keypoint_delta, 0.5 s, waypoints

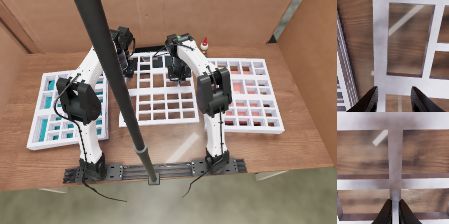R 44 732 549, 2 100 3, 100 -2 6, 9. L -198 682 531, -1 100 7, 100 1 9, 35. Camera 873, -1 88 47, 100 1 0

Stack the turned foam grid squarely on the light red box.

R697503487503499506486500504 L308532472496499500505499498
